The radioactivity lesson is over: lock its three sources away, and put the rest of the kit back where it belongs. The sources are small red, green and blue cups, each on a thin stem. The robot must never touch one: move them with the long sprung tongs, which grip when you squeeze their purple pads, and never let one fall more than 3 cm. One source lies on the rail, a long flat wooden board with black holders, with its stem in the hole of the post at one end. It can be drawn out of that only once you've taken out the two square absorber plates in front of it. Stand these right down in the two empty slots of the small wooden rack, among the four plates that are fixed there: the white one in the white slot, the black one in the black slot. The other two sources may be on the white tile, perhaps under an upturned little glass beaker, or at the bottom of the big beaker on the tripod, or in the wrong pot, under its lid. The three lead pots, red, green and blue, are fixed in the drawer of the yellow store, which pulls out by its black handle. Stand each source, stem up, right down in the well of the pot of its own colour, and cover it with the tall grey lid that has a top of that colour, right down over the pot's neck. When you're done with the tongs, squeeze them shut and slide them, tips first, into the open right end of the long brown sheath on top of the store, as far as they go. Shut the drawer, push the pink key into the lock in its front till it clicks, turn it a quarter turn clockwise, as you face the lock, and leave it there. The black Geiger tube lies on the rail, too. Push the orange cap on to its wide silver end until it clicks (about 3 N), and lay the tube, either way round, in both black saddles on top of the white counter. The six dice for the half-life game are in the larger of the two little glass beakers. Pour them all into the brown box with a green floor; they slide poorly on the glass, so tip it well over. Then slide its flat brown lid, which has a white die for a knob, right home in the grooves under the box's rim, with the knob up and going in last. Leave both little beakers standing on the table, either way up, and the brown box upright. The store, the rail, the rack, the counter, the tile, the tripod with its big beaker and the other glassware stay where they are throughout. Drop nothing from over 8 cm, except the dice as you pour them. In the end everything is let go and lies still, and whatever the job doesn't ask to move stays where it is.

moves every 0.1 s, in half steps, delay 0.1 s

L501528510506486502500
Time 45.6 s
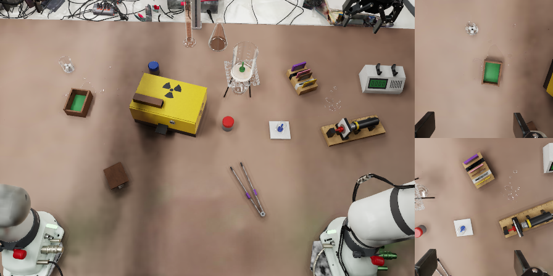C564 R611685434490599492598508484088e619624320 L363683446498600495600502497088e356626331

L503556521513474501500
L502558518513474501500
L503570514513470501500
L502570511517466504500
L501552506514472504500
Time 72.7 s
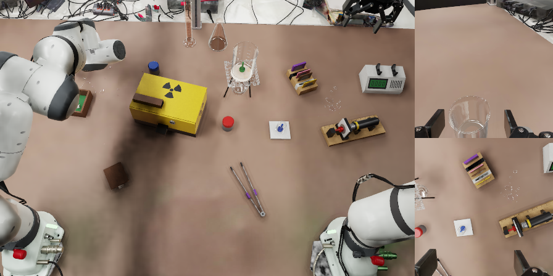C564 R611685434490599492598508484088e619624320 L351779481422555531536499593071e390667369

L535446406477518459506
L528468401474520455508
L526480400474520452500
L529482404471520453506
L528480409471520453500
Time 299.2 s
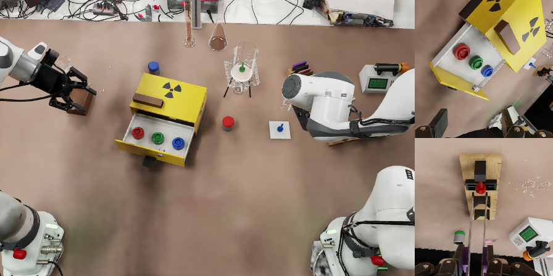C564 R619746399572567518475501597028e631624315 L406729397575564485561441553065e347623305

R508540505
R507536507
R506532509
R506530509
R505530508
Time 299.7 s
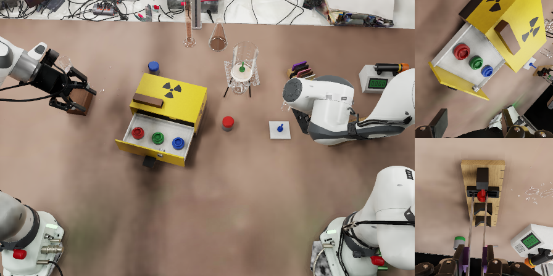C564 R620751399571568518474502597028e627624316 L406729397575564485561441553065e347623305

R505530508
R505526508
R503518507
R503514507
R501510506
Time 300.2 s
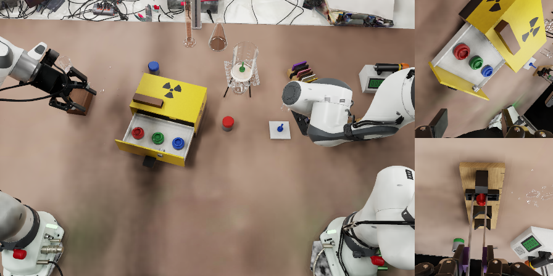C564 R621754399572567518474502597028e623624317 L406729397575564485561441553065e347623305

R498510506
R498510506
R500508504
R500504504
hold
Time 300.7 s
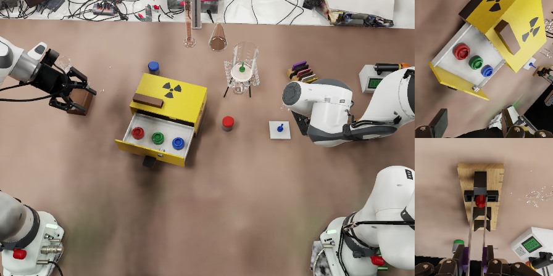C564 R621755399572567518475501597028e621624317 L406729397575564485561441553065e347623305

R496498502
R498496503
R498496503
hold
hold
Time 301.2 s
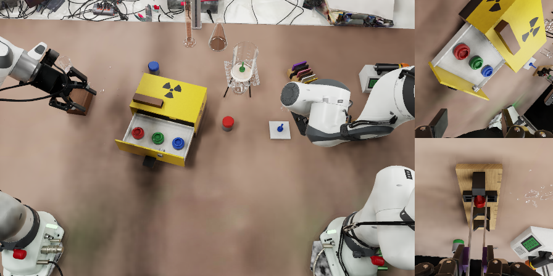C564 R621755400572567518475500597028e620624318 L406729397575564485561441553065e347623305

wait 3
R502500497
R502500494
R502500494500500500472
R502500494500500500472
R502500494500500500473
R500500496500500500478
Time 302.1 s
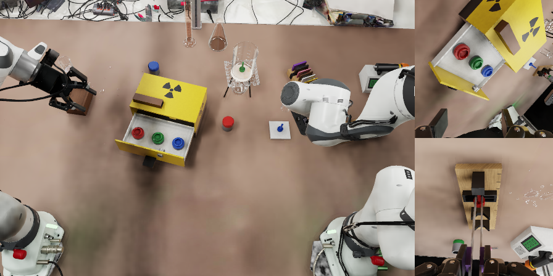C564 R621755400572567518475500597022e620624318 L406729397575564485561441553065e347623305

R500500496500500500478
R500500496500500500478
R500500496
R500500496
R500500496
hold
R506500499
R512500500
R516500501
R522500502
R528500504
R532502506
R533502505
R532502506
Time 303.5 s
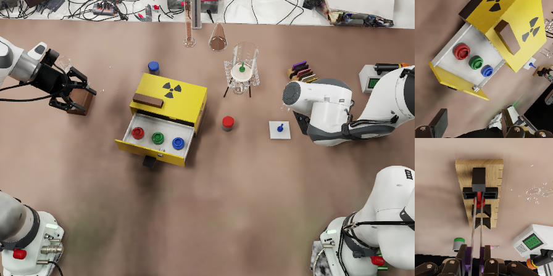C564 R623755400573566518476500597022e620624318 L406729397575564485561441553065e347623305

R524504504
R516502505
R507500507500496504490
R503500509500496504490
R503500509500496504490
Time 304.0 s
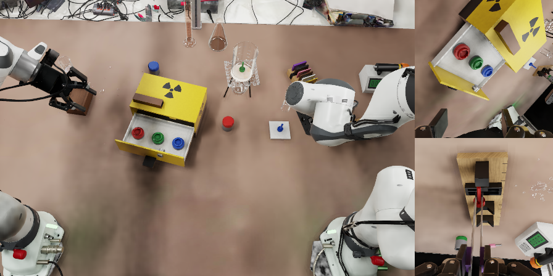C564 R626755400574565517477501597022e621624318 L406729397575564485561441553065e347623305

R503500509500496504490
R503500509500496504490
R501500506500496504490
hold
hold
hold
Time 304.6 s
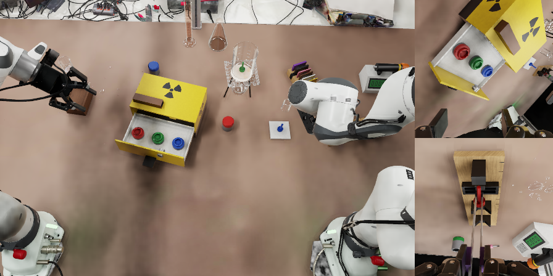C564 R627755401572567518476500597022e623624317 L406729397575564485561441553065e347623305

hold
hold
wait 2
R503476502
R503452502
R503430502
